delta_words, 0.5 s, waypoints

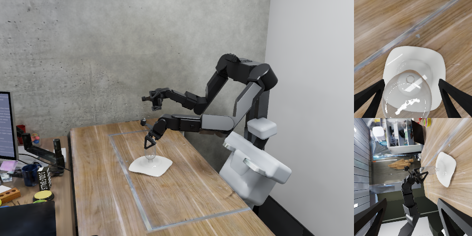R -154 603 1915, -20 11 -97, 10 99 9, 84. L -153 719 1556, -51 85 13, 26 1 97, 89. Camera 858, 0 34 94, 100 0 0

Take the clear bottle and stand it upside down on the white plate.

R right 0 tipaway 0 open 1 L right 28 up 26 near 5 tipleft 2 open 1
